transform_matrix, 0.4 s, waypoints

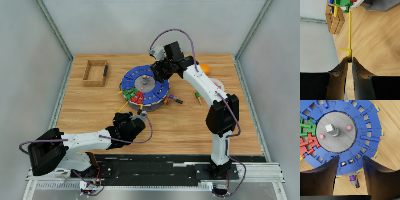R 439 -27 192, 44 55 -71, 78 -63 0, 49. L 253 183 109, 91 18 -38, -28 -40 -87, 9. Camera -142 -3 941, 50 2 -86, 2 -100 -2
right matrix: 0.446 0.779 0.440 0.439 0.557 -0.626 0.545 -0.027 0.701 0.001 -0.714 0.192; gripper: 0.049
left matrix: 0.313 -0.284 0.906 0.253 -0.897 -0.401 0.184 0.183 0.311 -0.871 -0.381 0.109; gripper: 0.009

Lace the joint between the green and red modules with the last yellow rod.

right matrix: 0.449 0.778 0.441 0.439 0.556 -0.629 0.544 -0.027 0.700 0.001 -0.714 0.192; gripper: 0.050
left matrix: 0.304 -0.286 0.909 0.257 -0.898 -0.405 0.174 0.179 0.318 -0.869 -0.380 0.111; gripper: 0.000
